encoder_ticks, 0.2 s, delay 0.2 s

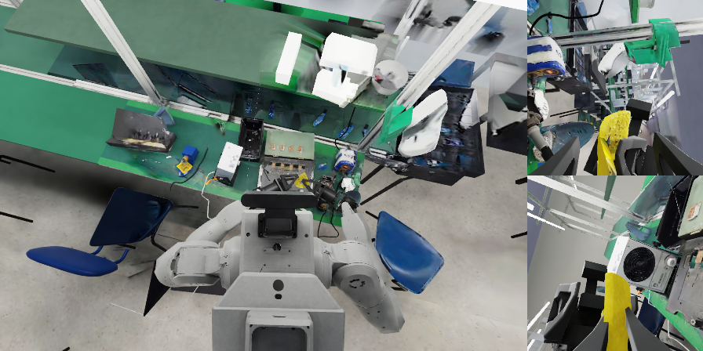R joints 36 -30 -4 128 -85 -40 20, 347 -142 270, 53 85 -3, 31 -22 -92, 11. L joints -8 33 -41 -126 103 11 -8, 358 -96 277, 49 -87 -3, -8 -8 99, 57. Camera 8 28 1436, 30 1 -95, 1 -100 -1
2454,1709,2005,3503,1078,1593,2270,11,1961,2419,1583,613,3224,2174,1955,57

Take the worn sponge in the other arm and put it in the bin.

2454,1709,2005,3503,1078,1593,2270,8,1970,2389,1579,630,3218,2181,1951,58
